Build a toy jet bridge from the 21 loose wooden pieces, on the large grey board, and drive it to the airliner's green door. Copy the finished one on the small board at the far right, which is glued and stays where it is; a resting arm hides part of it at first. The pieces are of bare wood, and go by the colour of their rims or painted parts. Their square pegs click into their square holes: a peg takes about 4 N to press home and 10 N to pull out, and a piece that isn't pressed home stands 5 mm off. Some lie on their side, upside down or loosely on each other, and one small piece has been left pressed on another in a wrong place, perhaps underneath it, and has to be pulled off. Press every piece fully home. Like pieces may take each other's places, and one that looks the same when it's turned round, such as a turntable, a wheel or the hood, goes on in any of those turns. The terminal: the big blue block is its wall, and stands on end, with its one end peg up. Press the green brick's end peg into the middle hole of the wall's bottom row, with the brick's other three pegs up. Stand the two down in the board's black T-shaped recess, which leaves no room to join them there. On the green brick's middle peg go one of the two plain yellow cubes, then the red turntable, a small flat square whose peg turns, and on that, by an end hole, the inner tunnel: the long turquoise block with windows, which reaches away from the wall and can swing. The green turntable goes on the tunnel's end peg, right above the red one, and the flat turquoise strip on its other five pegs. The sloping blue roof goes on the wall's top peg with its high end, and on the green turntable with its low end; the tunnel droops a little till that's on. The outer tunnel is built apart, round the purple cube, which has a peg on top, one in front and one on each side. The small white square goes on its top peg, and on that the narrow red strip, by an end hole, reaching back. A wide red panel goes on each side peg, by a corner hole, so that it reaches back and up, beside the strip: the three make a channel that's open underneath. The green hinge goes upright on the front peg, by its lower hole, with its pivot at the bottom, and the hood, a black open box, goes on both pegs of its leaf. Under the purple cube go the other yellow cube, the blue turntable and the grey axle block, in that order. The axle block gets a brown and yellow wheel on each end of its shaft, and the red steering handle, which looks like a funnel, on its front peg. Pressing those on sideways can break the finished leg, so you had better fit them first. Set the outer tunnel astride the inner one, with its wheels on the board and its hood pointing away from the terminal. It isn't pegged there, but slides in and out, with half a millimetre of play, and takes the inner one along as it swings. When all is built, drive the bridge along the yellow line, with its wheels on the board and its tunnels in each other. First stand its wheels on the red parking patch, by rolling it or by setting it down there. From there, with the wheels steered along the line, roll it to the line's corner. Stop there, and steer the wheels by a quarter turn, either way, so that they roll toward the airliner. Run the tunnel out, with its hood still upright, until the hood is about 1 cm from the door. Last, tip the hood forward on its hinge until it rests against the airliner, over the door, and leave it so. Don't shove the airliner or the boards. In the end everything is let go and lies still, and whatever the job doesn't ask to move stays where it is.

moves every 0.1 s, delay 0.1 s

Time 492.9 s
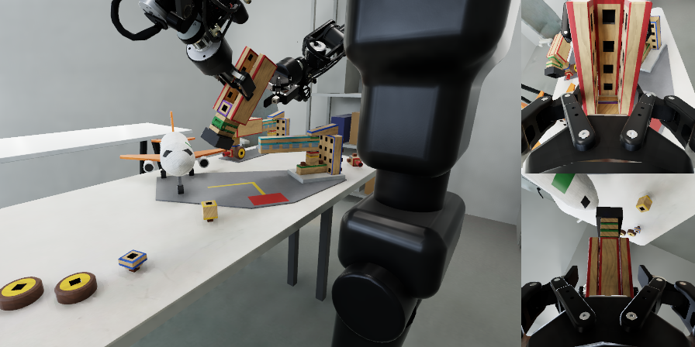C517 R488510437433541439426460554082e588446491 L491503433531552580576537447064e471426337

hold
hold
hold
hold
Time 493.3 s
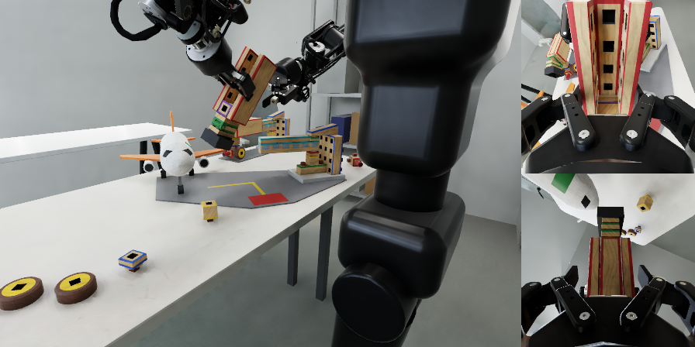C517 R488510437433541438426460555082e587447491 L491503433531551580576537447064e471427336

hold
hold
hold
R495504495
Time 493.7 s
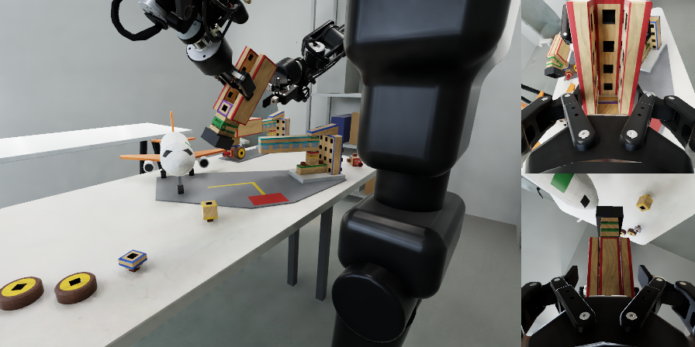C517 R488510436433541438426461554082e586447491 L491503433531552580576537447064e471427336

R491507491
R491507490499501500500
R492506492
R494505494
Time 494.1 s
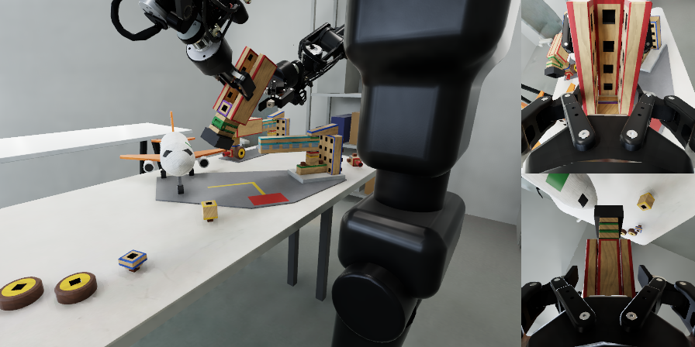C517 R485513433432540438426461555082e583449490 L491503433531552580576537447064e471427336

R494504495
R494503496
R496502498
R496502498
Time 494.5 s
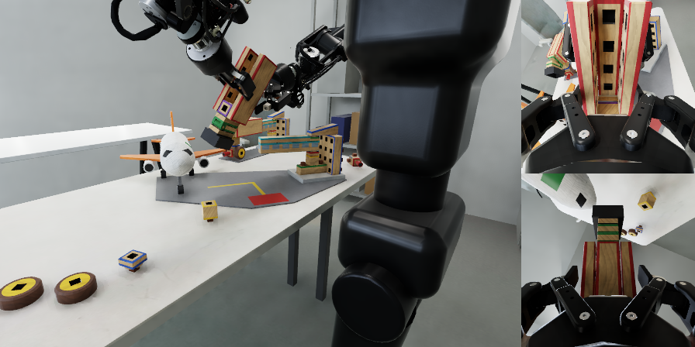C517 R483514431433540438426461555082e581451489 L491503433531552580576537447064e471427336

R495503497
R495503496
R497501498500500500460
R499500500500500500460
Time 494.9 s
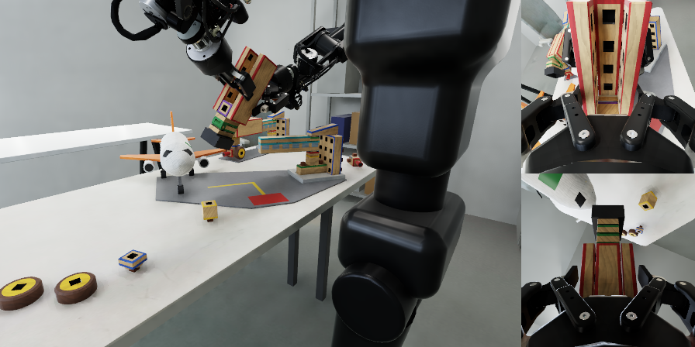C517 R482515430433540438426461555072e580451488 L491503433531552580576537447064e471427336

R500500500500500500460
R500500501500500500460 L501500500500500500460
R500500501500500500460 L501500500500500500460
R499500501500500500460 L500500500500500500460
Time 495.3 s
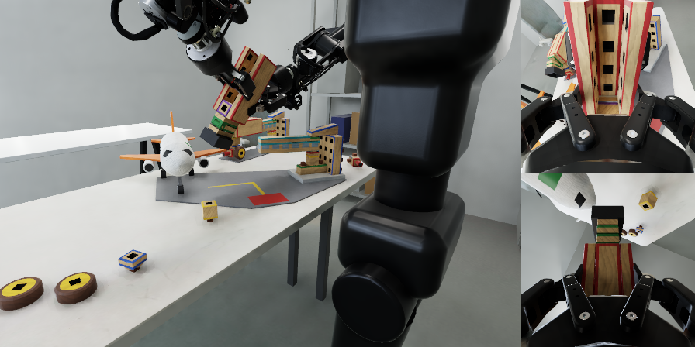C517 R482515430433540438426461555064e579451488 L490503433530552580576537447064e471427336

hold
hold
hold
hold
L501500500500501500520
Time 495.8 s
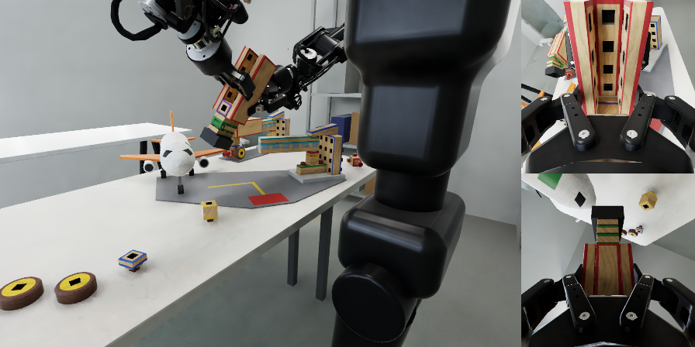C517 R482515430433540438426461555064e579451488 L490503433530552580576537447064e471427336

L500500500500501500520
L497495492500500500517
R501499499 L493491485
R495494512504502504490 L491489481
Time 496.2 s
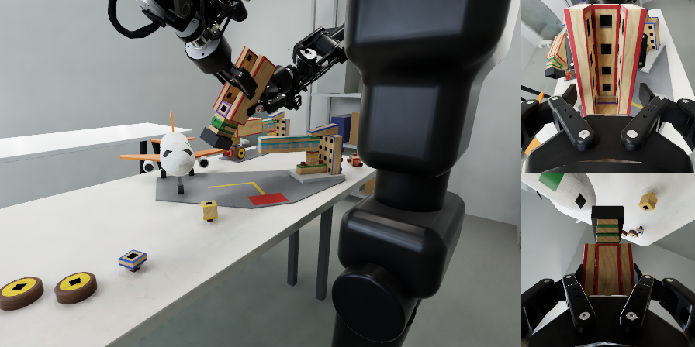C517 R481515431432541439426460555064e580451488 L490500429531551580576537446082e472426332

R489489526509504508490 L490488482
R490489525508504507490 L492491487
R492490525509504506490 L495496495
R491490530512505507490 L499500498
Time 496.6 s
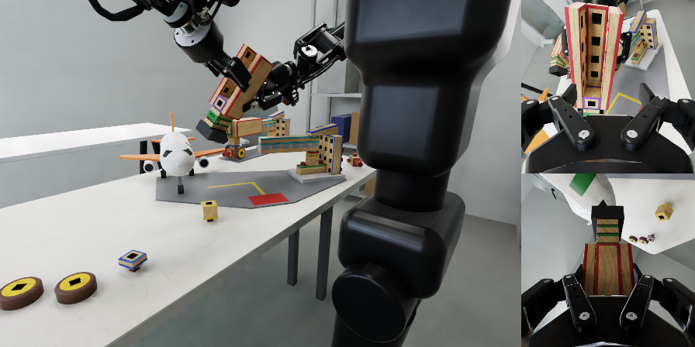C517 R478512440426541446433449553064e581449489 L487497425531551580576537447082e474426327

R492490527510504507490
R494491527510504507490
R494491533513505507490
R495492527510504505490
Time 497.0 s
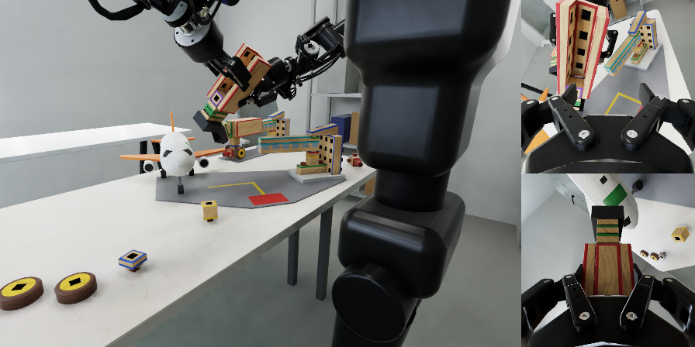C517 R474509453419542458442434547064e584446490 L487498425531551580576537447082e474426327

R497491526511503506490
R497491532515504507490
R498492526510503505490
R499492523510502505490
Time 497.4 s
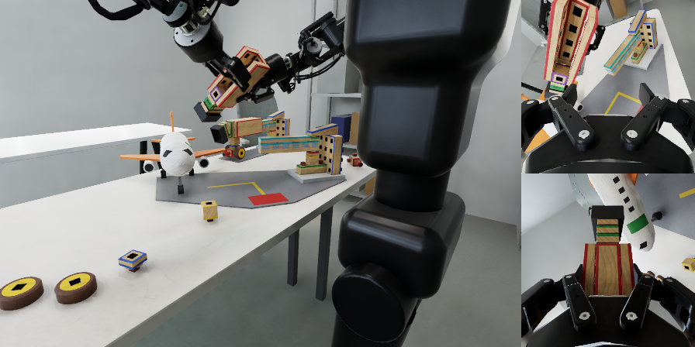C517 R473506465414541469449422537064e587443490 L487498425531551580576537447082e474426327

R499491531515503506490
R500488538518504507490
R501487535518503507490
R502488533518503507490
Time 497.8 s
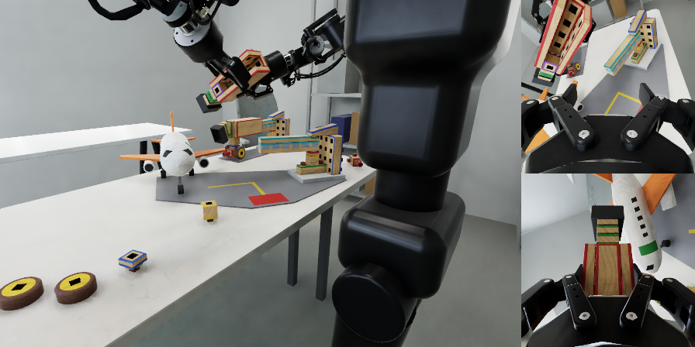C517 R473502477410540481457412521064e589441491 L487498425531551580576537447082e474426327

R503488531518503507490
R505489529519502506490
R505489528519501506490
R506489526518500506490e510499502
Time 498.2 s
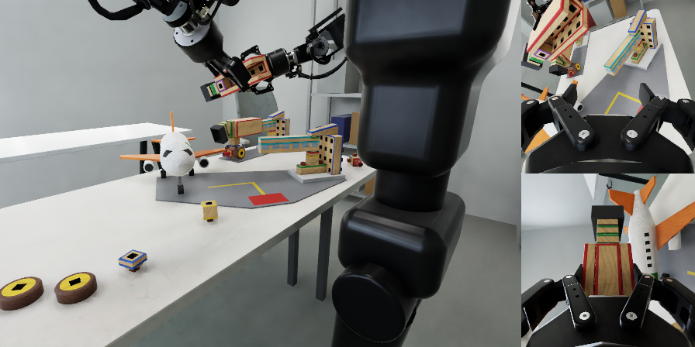C517 R474497491406535494466406493064e593439491 L487498425531551580576537447082e474426327

R507489525518500505490e511500502
R507490523519500505490
R507491520519499505490
R509494517518498504490
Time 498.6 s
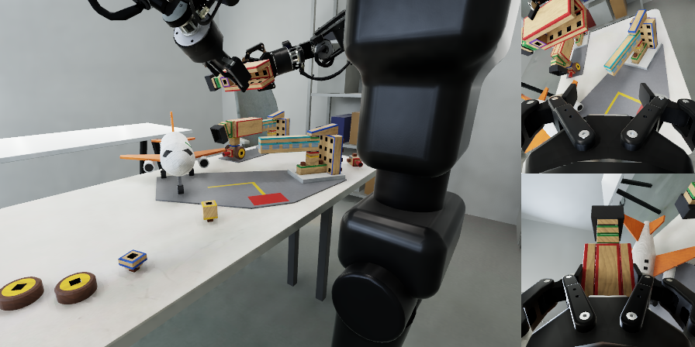C517 R477494499405530500471409471064e595438492 L487498425531551580576537447082e474426327

R509494517518497504490
R509496515519497503490
R510498514519497502490
R511501510519495502490
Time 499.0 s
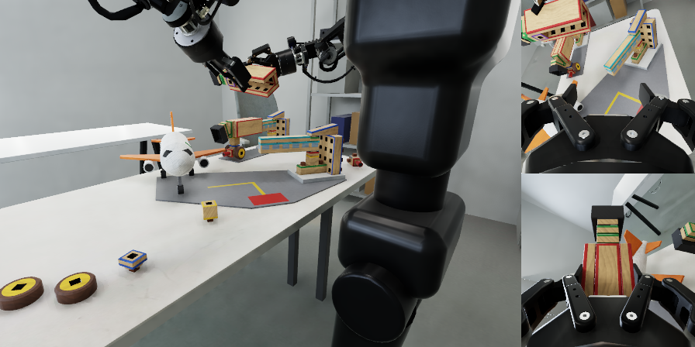C517 R480493504404527502476419446064e597438492 L487498425531551580576537447082e474426327

R511503509519494501490
R513508508518494500490
R513510507518494500490e509507503
R515515506517493498490e510509503
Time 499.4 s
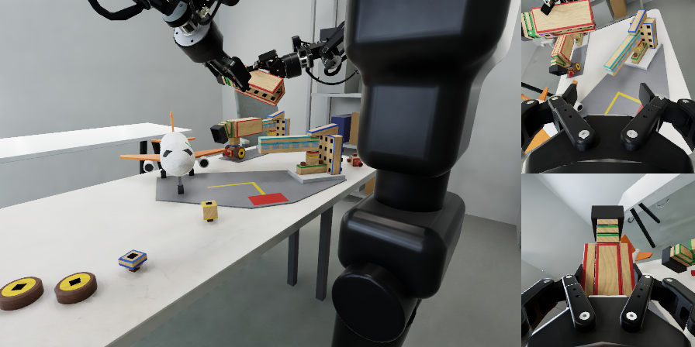C517 R485496506404526499483437424064e598438492 L487498425531551580576537447082e474426327

R516518506516494497490
R516522506517493497490
R518527504517492495490 Le499504497
R518531504514492494490 Le499504497
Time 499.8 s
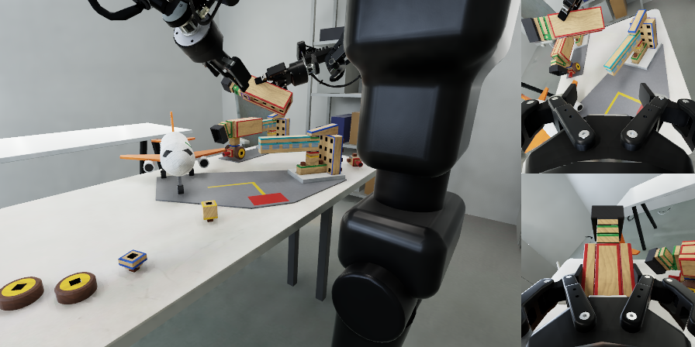C517 R493507508406534496490460409064e600441493 L487498425531552580576537447082e474426327

R517531504512492493490e503511502
R513525504510495495490e504510502
R513523506508497495490
R516527507509496494490
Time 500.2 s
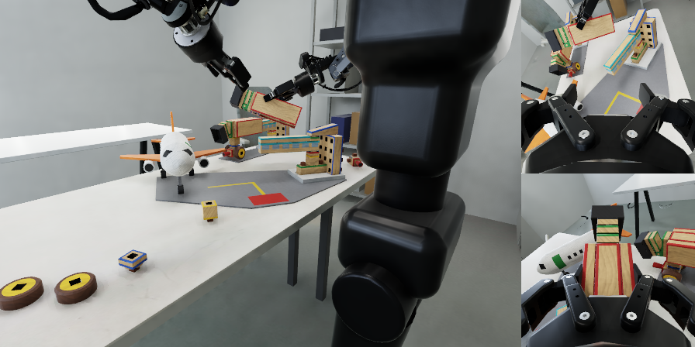C517 R499518509410543494494474404064e600444493 L487498425531551580576537447082e474426326

R517531507509495493490
R516531507508495492490
R515531508508496492490
R516532508508496492490e500513501
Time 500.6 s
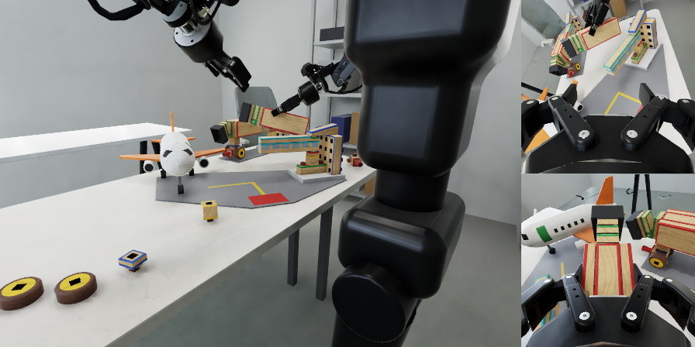C517 R505530512415552493498484401064e599447493 L487498425531551580576537447082e474426326

R511521505505498495490e503511501
R510519508504499496490
R512524512506499494490
R516532512507498492490
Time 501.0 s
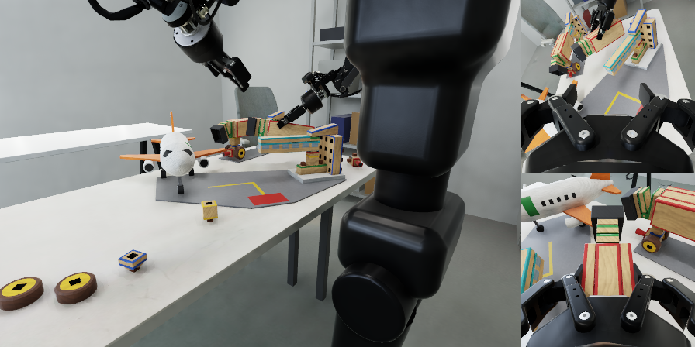C517 R510540515420560496499492400064e598451494 L487498425531551580576537447082e474426326

R510521506504498495490
R509521508504499495490
R509524509505500494490
R511527509505500494490
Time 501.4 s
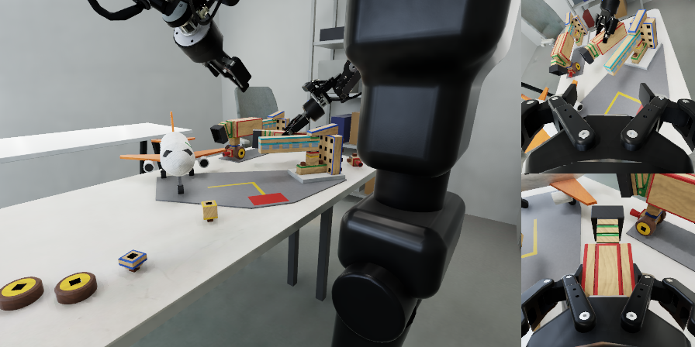C517 R515550519426567499499498400064e596455493 L487498425531551580576537447082e474426326

R508520506504499496490
R504516504502499498490
R502514501
R500513500
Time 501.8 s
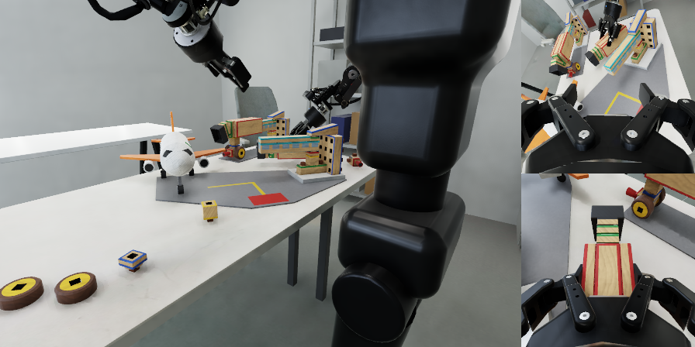C517 R518559521429570501500501400064e594460492 L487498425531551580576537447082e473426326

R499510500501500500490
R499507500
R499506499e503509499
R499507500e503510499
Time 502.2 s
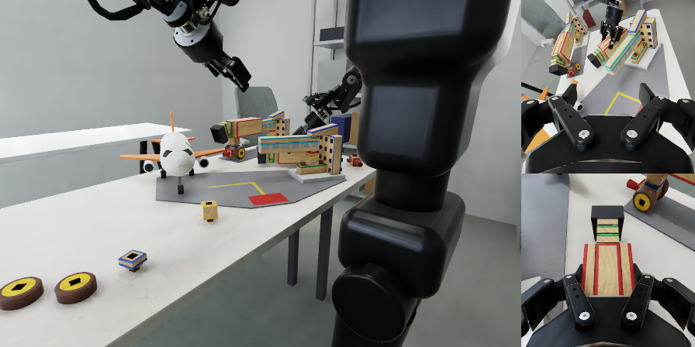C517 R518562520429571501501502400064e593463492 L487498425531551580576537447082e473426326

R499507501
R499506500
R498502498
hold
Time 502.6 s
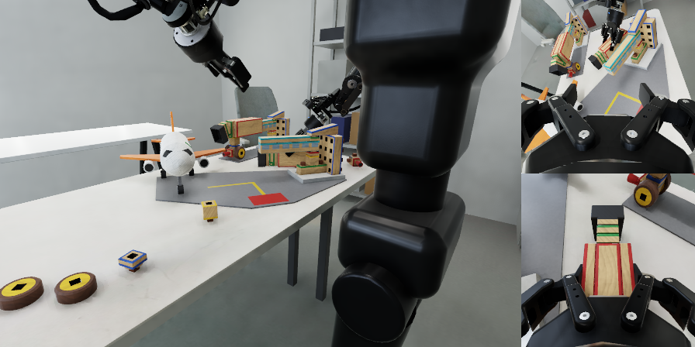C517 R518564521429571502500502400064e593466491 L487498425531551580576537447082e473426326

hold
hold
R499499500500499500520
R499499500500500500520
R507483501500501500517
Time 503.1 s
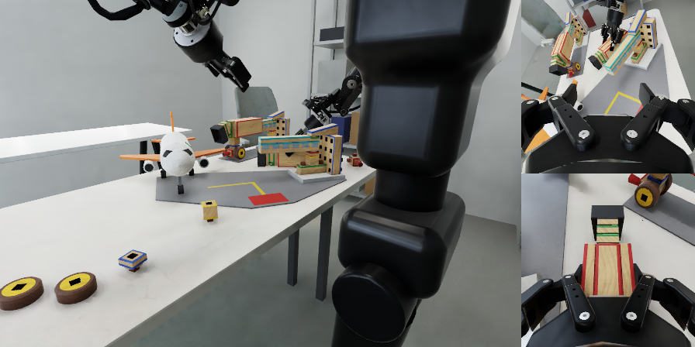C517 R517563521429570502500502400079e595463492 L487498425531551580576537447082e473426326

R516467501500502500500
R520467512500510499486
R520476516499517498486
R521485514498519497490
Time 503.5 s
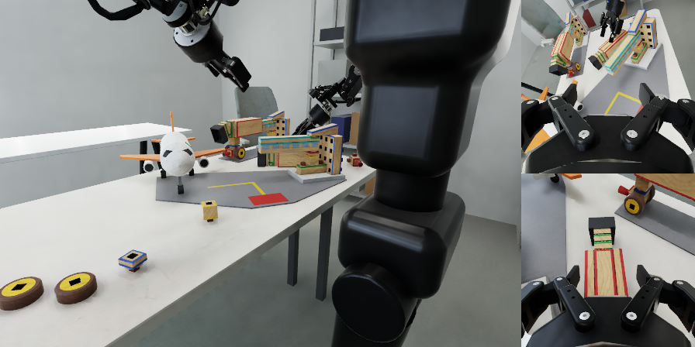C517 R525552525431571512484501401070e602452494 L487498425531551580576537447082e473426326

R521489514498518498500
R522493512498518497500
R523495512497519496500
R523495510496518496500
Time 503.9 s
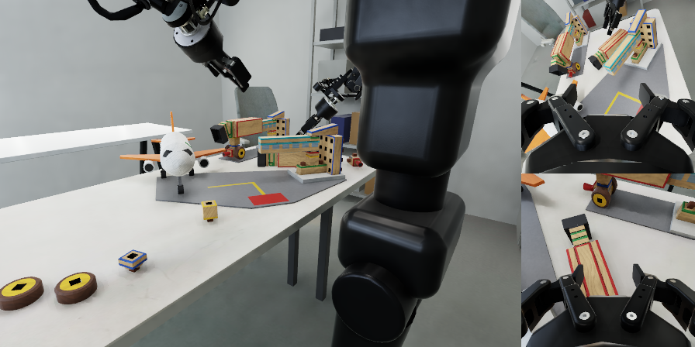C517 R534549531440575527458499409069e608446494 L487498425531551580576537447082e473426326

R524496510496518496500
R524498509496518496500
R524499508496518496500
R525501506495517496500
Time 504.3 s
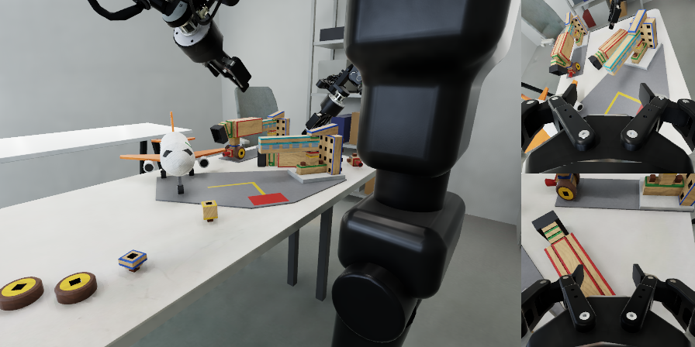C517 R544549534451579536438497422069e611443493 L487498425531551580576537447082e473426326

R525501505494517496500
R526502504494517495500
R526502503493516495500
R527503501492516495500e510499498
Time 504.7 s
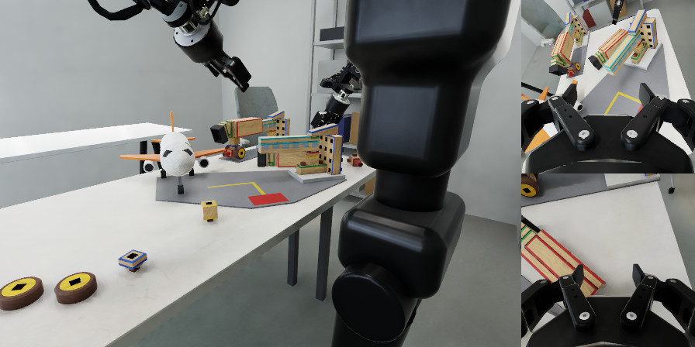C517 R555551536466586538421495440069e614441493 L487498425531551580576537447082e474426326

R527503501492516495500
R528505498491516494500
R528505497491515494500
R526504496490514495500
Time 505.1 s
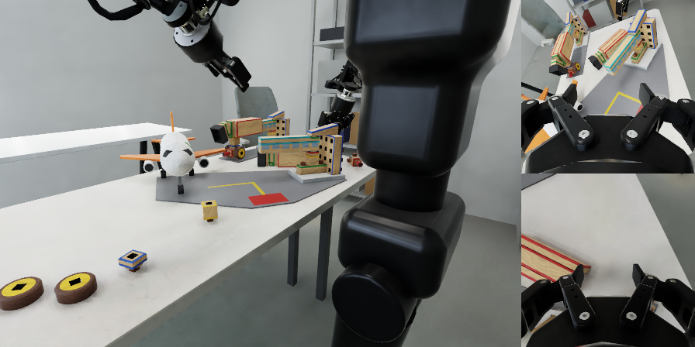C517 R567553534481593533408495460069e617440492 L487498425531551580576537447082e474426326

R527505495489514495500
R527507495489514495500
R527508493488514495500
R525510492488512495500
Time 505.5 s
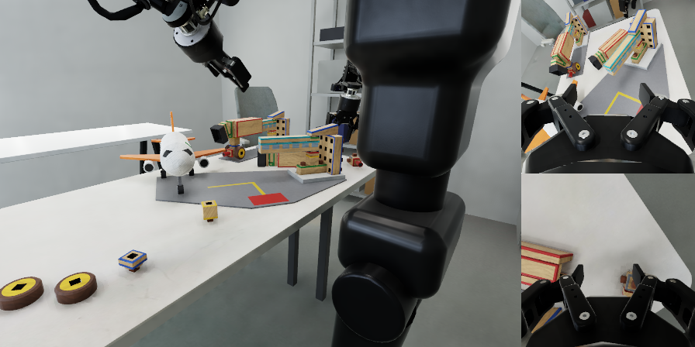C517 R578556530493598518402496480069e617441492 L487498425531551580576537447082e474426326

R521510493490509496500
R517509493492507496500
R513510495494505497500
R509511496495503498500
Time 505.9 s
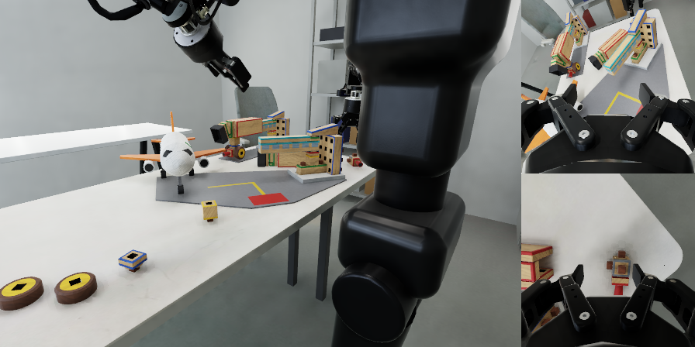C517 R585560526499600506400499492069e615442493 L487498425531551580576537447082e474426326

R507510496496502499500e489502502
R506508497497501499500e489500501
R506506498498501498500
R504506498498502499500
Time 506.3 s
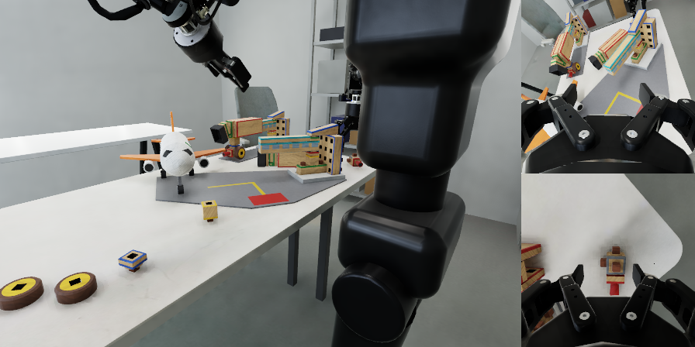C517 R587563525499600502400500494069e613444493 L487498425531551580576537447082e474426326

R506507497497501499500
R506506498
R504503499
R502502499
